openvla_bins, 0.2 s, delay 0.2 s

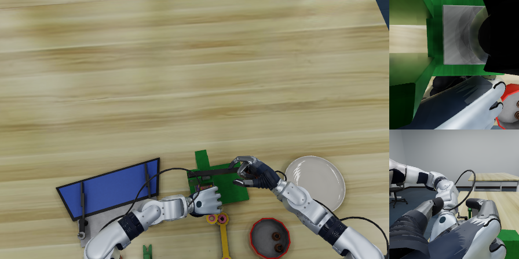R 94 109 771, -95 18 -26, -28 -85 45, 26, tips 12 75 136, 13 114 134, -1 78 86, -15 79 84, -29 84 78. L 42 220 913, 6 29 95, 98 -20 0, 15, tips -4 84 130, -7 113 131, 4 82 83, 18 84 81, 32 88 73. Camera 1030, -2 -43 -90

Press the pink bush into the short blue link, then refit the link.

128 130 132 128 128 128 82 128 128 128 128 128 128 128 128 128 128 128 128 128 128 128 128 128 128 128 128 128 0 128 128 128 128 128 128 128 128 128 128 128 128 128 128 128
